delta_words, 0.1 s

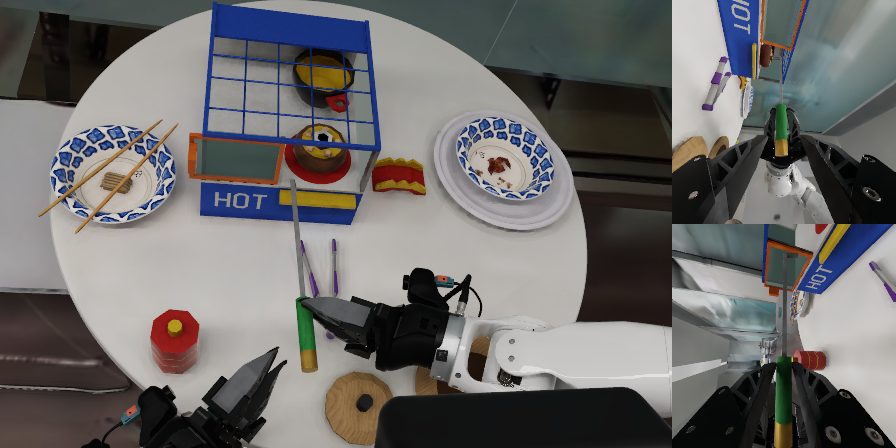R 100 695 319, -90 23 37, 26 96 3, 18. L 67 702 255, 61 -18 77, -25 -97 -3, 39. Camera 856, 16 83 53, 98 -19 0

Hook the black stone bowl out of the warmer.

R tipaway 0 close 18 L right 3 down 1 near 2 tipaway 0 open 1
